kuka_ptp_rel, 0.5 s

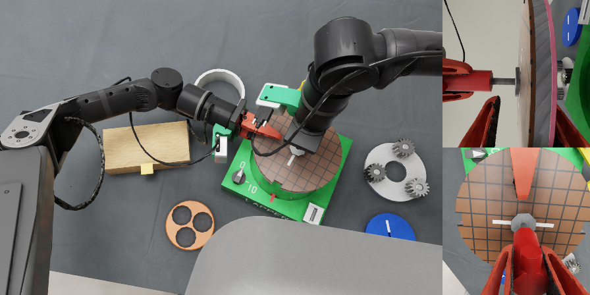R joints 44 166 -71 2 -92 25, 382 -41 228, -1 -3 -100, 95 -32 0, 22. L joints -11 156 -108 -79 59 -156, 400 5 161, -32 -95 0, -1 0 -100, 34. Camera 160 73 787, 31 4 -95, 13 -99 0

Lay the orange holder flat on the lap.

R: PTP_REL {A1 -0.89, A2 -0.12, A3 0.37, A4 -1.35, A5 0.02, A6 0.63}
R: GRIP(10.3)
L: PTP_REL {A1 -2.02, A2 -0.62, A3 -10.72, A4 2.58, A5 15.42, A6 5.66}
L: GRIP(34.1)
